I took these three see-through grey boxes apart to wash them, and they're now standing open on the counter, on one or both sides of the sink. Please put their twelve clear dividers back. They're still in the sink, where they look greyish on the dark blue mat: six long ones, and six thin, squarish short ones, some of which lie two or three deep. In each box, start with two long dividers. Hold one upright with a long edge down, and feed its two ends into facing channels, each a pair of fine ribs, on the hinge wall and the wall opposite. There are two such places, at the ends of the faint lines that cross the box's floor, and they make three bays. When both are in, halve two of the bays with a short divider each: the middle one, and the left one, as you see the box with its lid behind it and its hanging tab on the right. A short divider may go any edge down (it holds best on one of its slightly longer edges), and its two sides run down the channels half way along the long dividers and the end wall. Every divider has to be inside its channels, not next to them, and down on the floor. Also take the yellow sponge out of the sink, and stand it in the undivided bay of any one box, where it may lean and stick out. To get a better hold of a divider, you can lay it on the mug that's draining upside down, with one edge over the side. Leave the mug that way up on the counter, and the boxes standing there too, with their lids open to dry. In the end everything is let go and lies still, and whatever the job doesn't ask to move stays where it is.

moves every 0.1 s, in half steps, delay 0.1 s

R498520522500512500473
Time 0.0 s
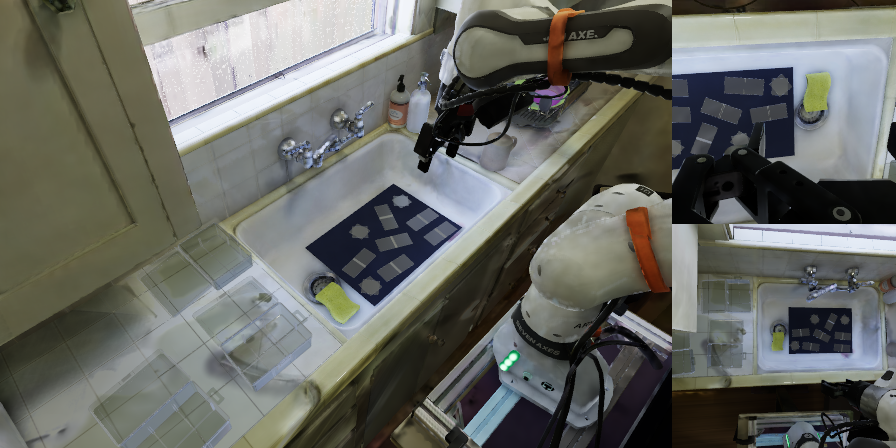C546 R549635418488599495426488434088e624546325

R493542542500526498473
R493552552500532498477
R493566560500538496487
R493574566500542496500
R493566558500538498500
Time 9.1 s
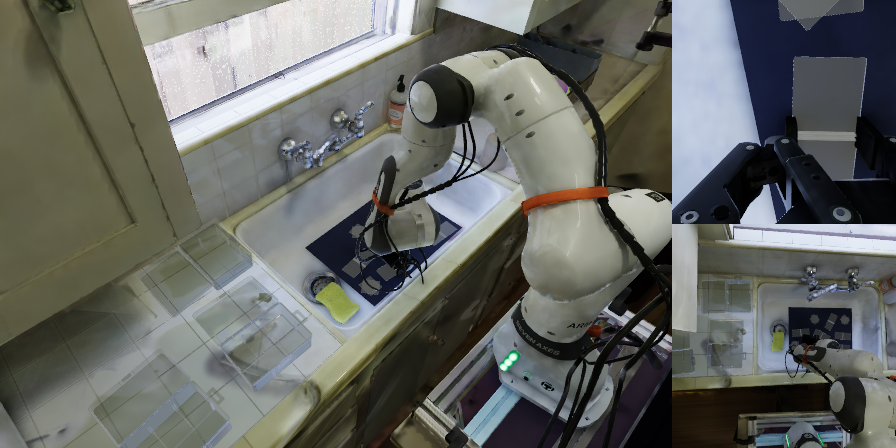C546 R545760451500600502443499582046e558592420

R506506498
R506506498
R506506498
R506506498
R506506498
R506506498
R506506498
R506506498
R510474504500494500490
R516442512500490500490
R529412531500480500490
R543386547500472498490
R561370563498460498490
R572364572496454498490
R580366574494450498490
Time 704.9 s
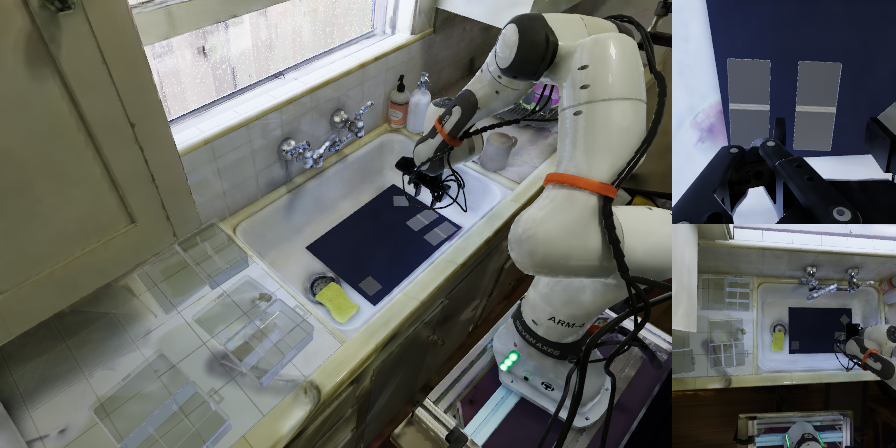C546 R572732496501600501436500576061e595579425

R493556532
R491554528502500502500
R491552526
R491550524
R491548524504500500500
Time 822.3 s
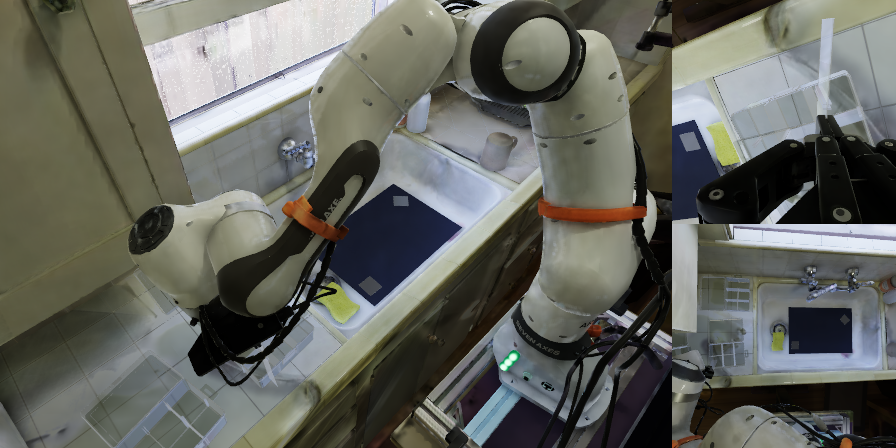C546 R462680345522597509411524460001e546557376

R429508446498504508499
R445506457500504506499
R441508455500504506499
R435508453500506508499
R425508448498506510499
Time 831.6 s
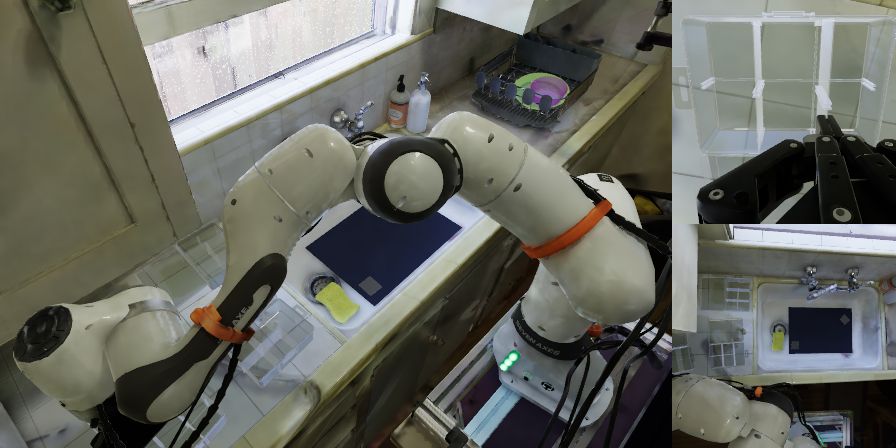C546 R417698314502600502442503419001e519593361

hold
hold
R502500500
hold
hold
hold
hold
hold
R500500502
R500502502
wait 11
R498502498
R498504498
R498504498
hold
hold
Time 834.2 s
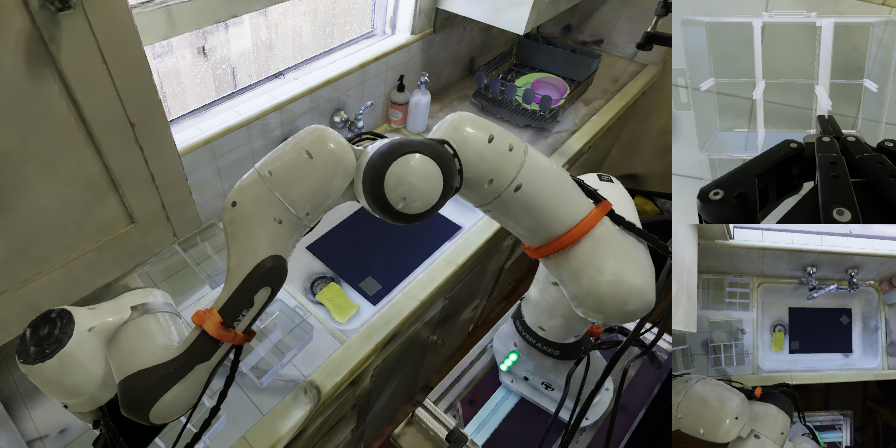C546 R417699314502600503442503419001e519593361

hold
hold
hold
hold
hold
hold
R498504500
R498504500
R498504500
R498504500
R498504498
R498504498
R498502498
R498502498
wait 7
R500502500
R502504500
R502506500
R502506500
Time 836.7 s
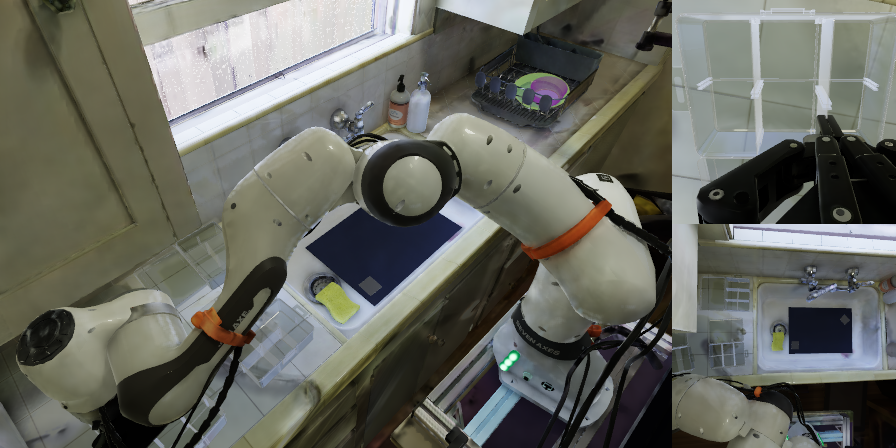C546 R417700314502600502442503419001e519594361

R500504500
hold
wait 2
R500506498502500498499
R498512498
R498516496506500496499
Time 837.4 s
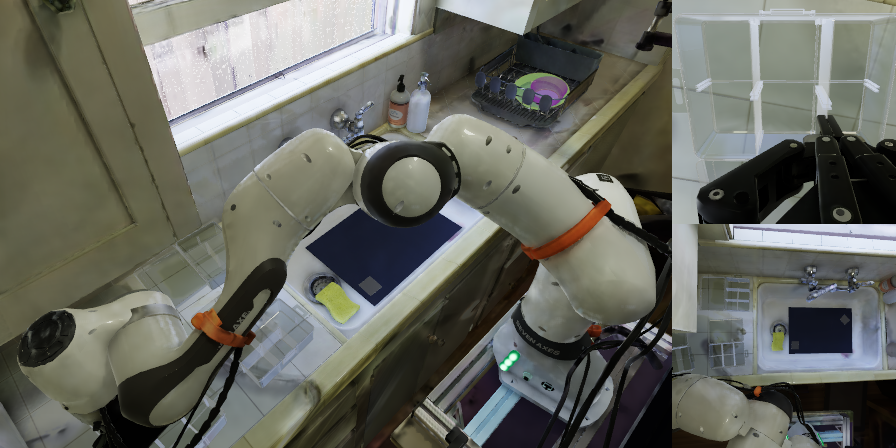C546 R417700314502600502442503419001e518595360

R500518496508500494499
R500518498510500492499
R502516498510500492499
R500514502508500492499
R502512504506500494499
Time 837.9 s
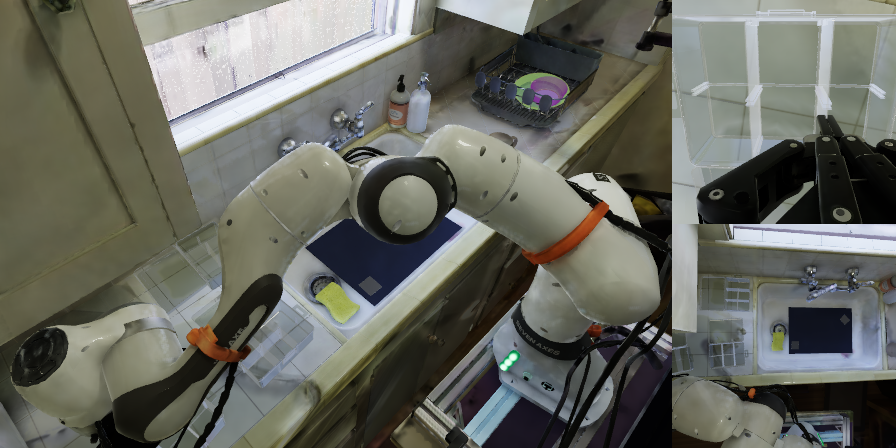C546 R417704313504600506442507419001e517598357

R502510506506500494499
R504510508504500494499
R504506508504500494499
R504502508504500496499
R506500506
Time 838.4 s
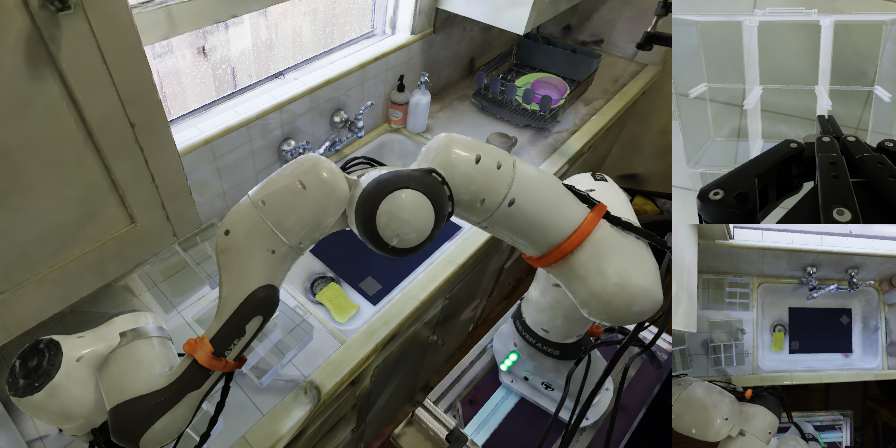C546 R416706313505600507441509419001e517601355

R506498506
R506498506
R506498506
R504500504
R504500504
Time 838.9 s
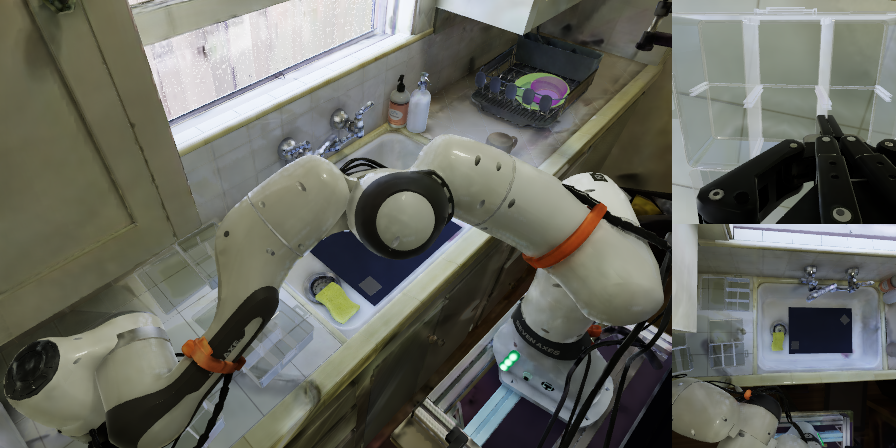C546 R416705313505599509442510420001e517601354

hold
hold
hold
R502502502500500498517
R502502502500500498517
R500500500498498500514
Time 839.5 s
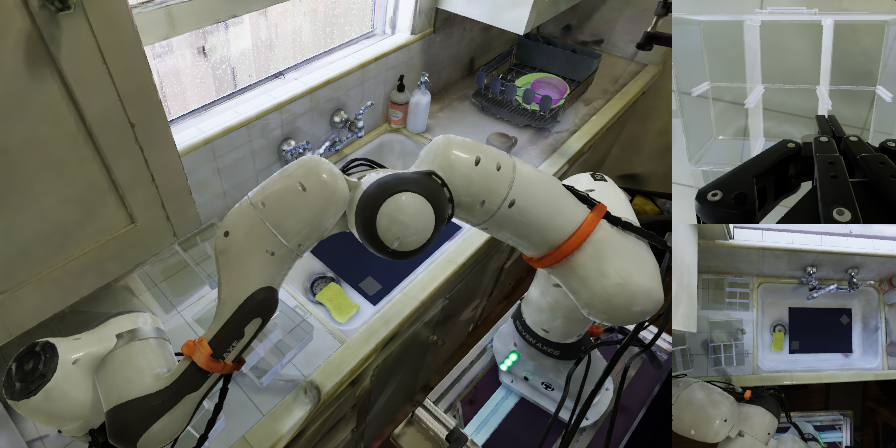C546 R417705314506599510441512420013e517601354

R498500496
R498498494
R498498494
R498498494
R498498494
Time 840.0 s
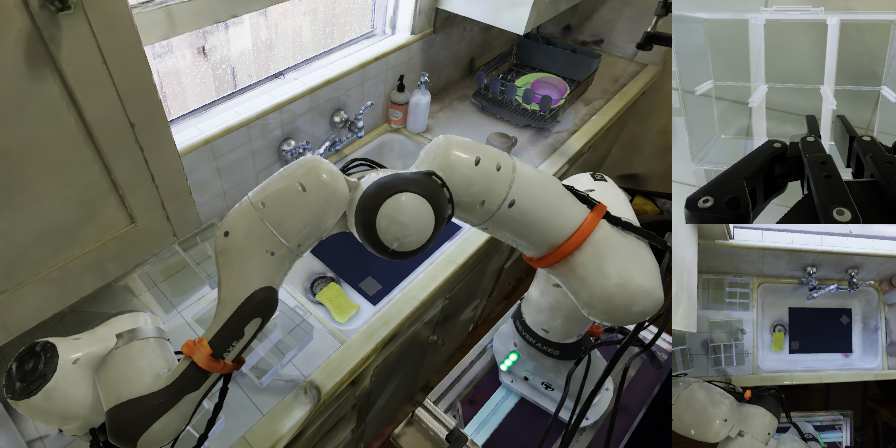C546 R417705314506599510442512419018e517601354

R498498494
R498500496
R500500496
R502476498
R502454498
R506434504
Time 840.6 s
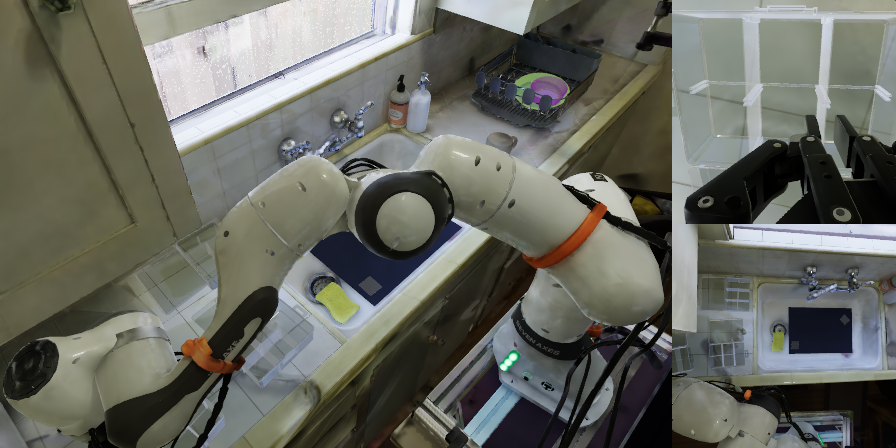C546 R416704313505600508442510419018e517600355

R512420512502496498500
R539430533504484496540
R567448552504472496540
R593468566504462496539
R604482578504456498530
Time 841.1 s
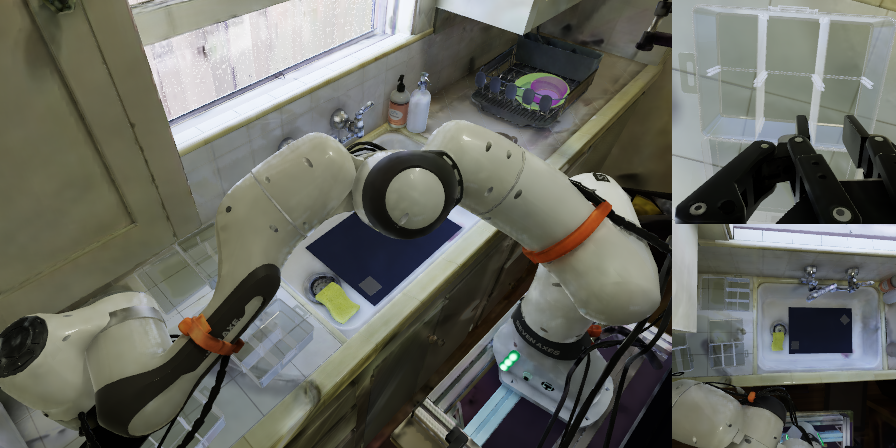C546 R418694315504600506451508413041e520592359

R592488570504462498520
R596490572506460500510
R596488570506456502500
R585488558508462504500
R589486562508460504500
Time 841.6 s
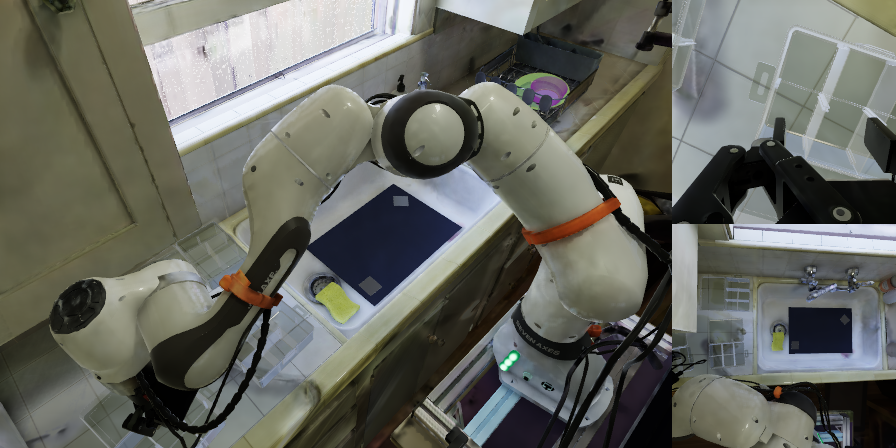C546 R430694324504600505471506405061e526582371

R591484566508456504500
R581484560506462504500
R585484566506460504500
R588484568506458504500
R577486560506462504500
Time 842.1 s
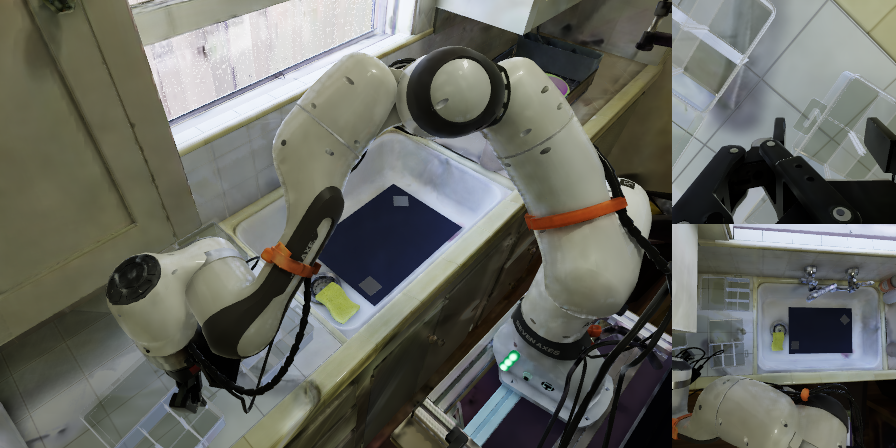C546 R443693334502600504496504400061e535572381

R583486562506460504500
R585484566508458504500
R575484558508462504500
R579486562508460504500
R581488566506456504500
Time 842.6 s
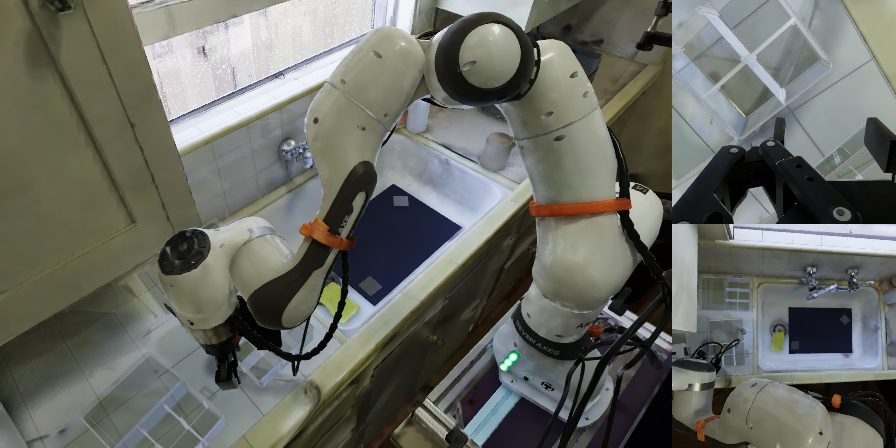C546 R454692343501600503519503402061e544565387

R571488558506462504500
R575492564506460504500
R576494568508458504500
R565494557508464504500
R569498562508460504500
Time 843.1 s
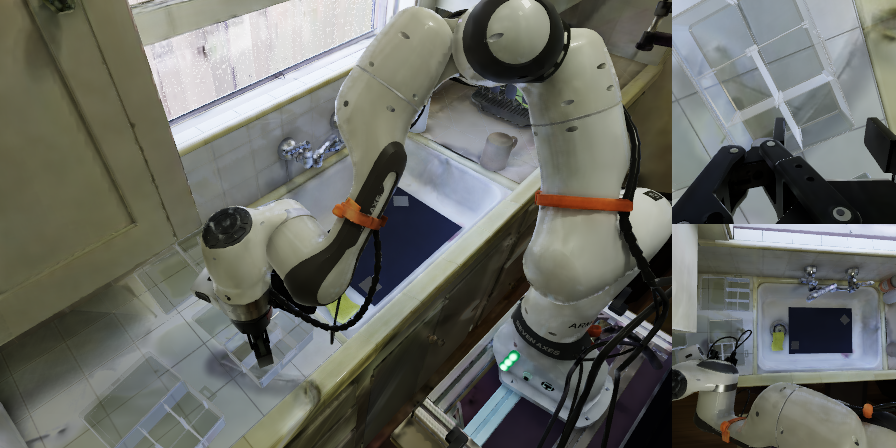C546 R466692352500600502542501409061e554560392

R573500566508456504500
R561500555508462504500
R565504563506460504500
R566506568506456504500
R555504557506464504500
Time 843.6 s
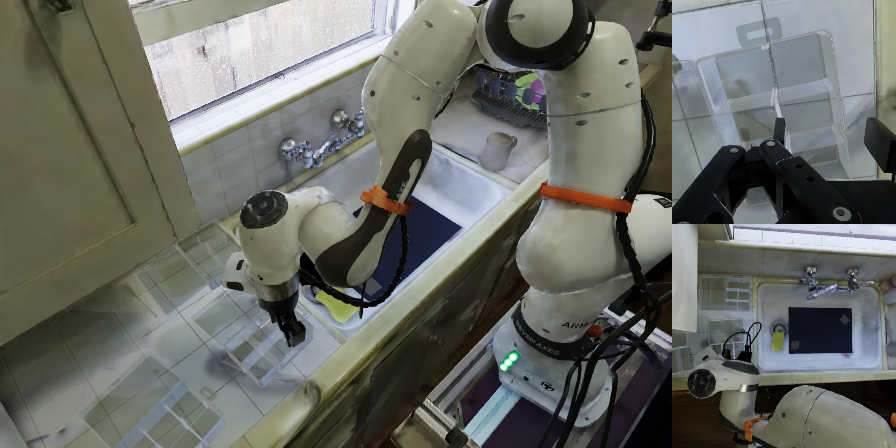C546 R475694361499600501560501420061e562557396

R557508561506462504500
R559512563506456502500
R549508553508462502500
R553514559506460502500
R555518563506456504500
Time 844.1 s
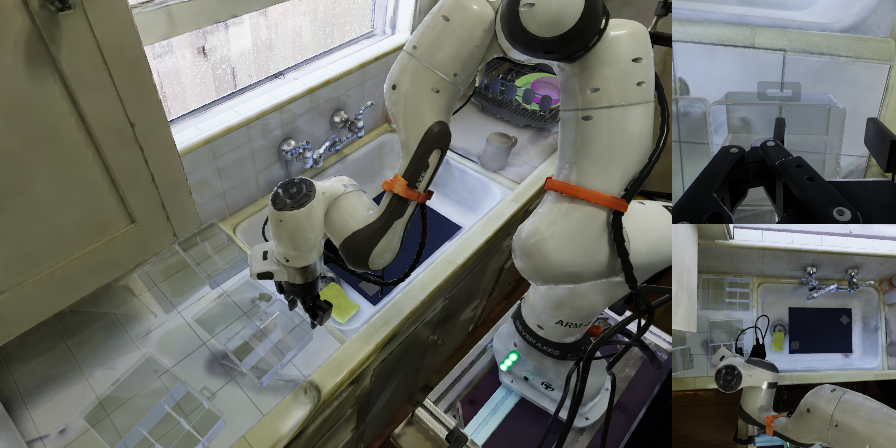C546 R485698372500600500578500437061e570557401

R545514553506464504500
R547522557504462504500
R549528561504458502500
R541524551502462502500
R541530555500460502500
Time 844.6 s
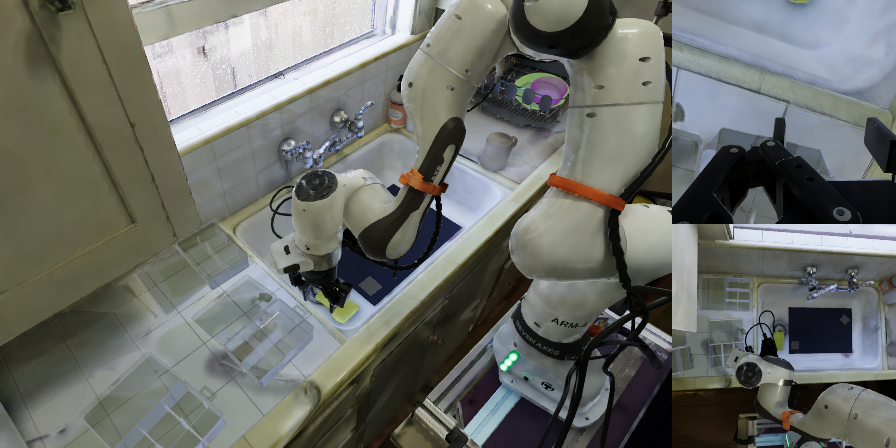C546 R493702383500600502591501458061e575557404

R541536557500458502500
R535532549500464502500
R537538551498462502500
R537540553498458504500
R529534547498464504500
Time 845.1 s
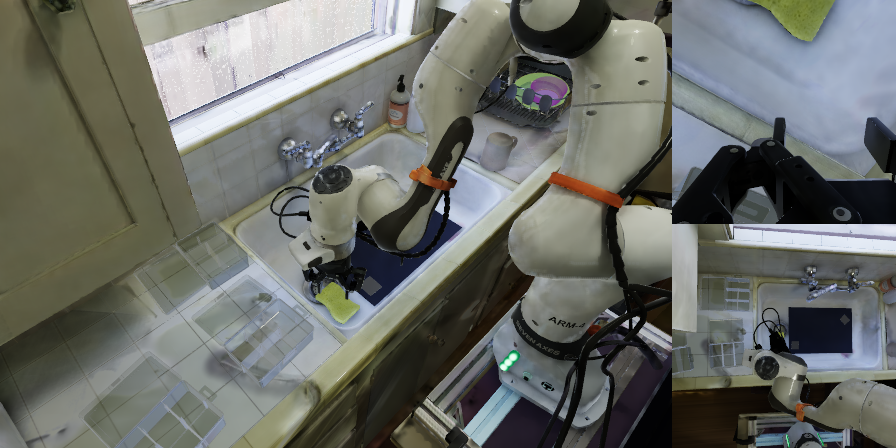C546 R500708394501600502598500480061e580560409

R531538553498462504500
R531540559500458504500
R523534553500462504500
R525538557500462504500
R527540561500458504500
